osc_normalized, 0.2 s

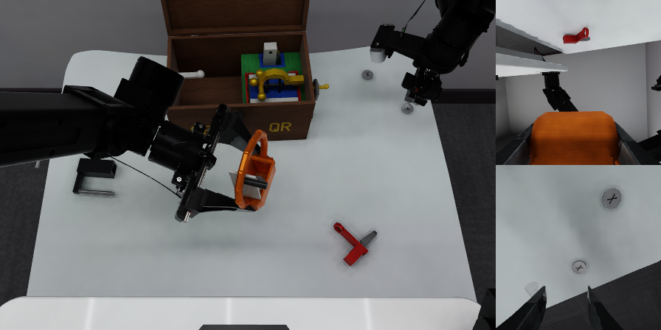R 429 -312 71, 2 7 -100, 87 -50 -2, 39. L 230 -19 158, -32 -88 -36, 93 -36 5, 72. Camera 5 2 691, 43 -2 -90, -5 -100 0

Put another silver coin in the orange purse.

[0.020, -0.016, -0.030, -0.027, 0.007, -0.021, 0.09, 0.000, 0.000, 0.000, 0.000, 0.000, 0.000, -0.40]
